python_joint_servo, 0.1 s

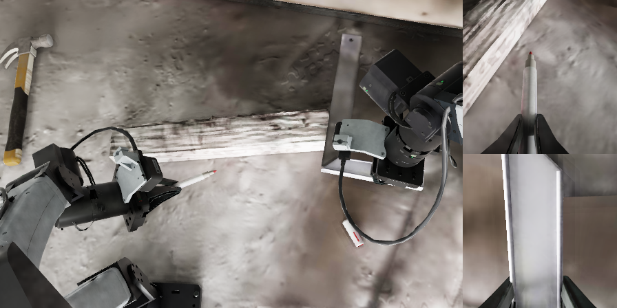R joints 39 96 63 -50 -9 -39, 228 -92 54, -1 20 -98, 98 -19 -5, 32. L joints 31 69 28 -54 55 93, 189 263 76, 38 -72 -57, -87 -49 3, 11. Camera -24 22 715, 39 20 -90, 7 -98 -18
right.servo_j([0.673, 1.678, 1.096, -0.865, -0.164, -0.687])
right.gripper.move(0.032)
left.servo_j([0.533, 1.196, 0.492, -0.934, 0.959, 1.623])
left.gripper.move(0.011)

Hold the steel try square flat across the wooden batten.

right.servo_j([0.607, 1.488, 1.001, -0.841, -0.276, -0.779])
right.gripper.move(0.000)
left.servo_j([0.549, 1.286, 0.426, -0.874, 1.011, 1.744])
left.gripper.move(0.000)
